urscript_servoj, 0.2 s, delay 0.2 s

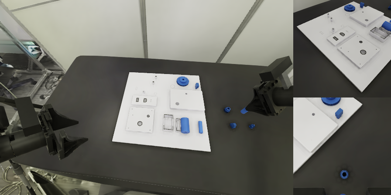R joints -17 112 91 -48 -29 -52, 428 -328 103, 45 37 -81, 65 -76 2, 12. L joints 25 75 47 -32 54 55, 297 262 119, 60 -61 -51, -70 -71 2, 74. Camera 191 13 515, 54 8 -84, 8 -100 -4
servoj([-0.3007, 1.9512, 1.5927, -0.8343, -0.5014, -0.9099]) # right
rq_move(212) # right
servoj([0.4424, 1.3175, 0.8147, -0.5650, 0.9482, 0.9514]) # left
rq_move(0) # left

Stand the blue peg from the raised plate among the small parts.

servoj([-0.3451, 2.0557, 1.5691, -0.7927, -0.5379, -1.0508]) # right
rq_move(236) # right
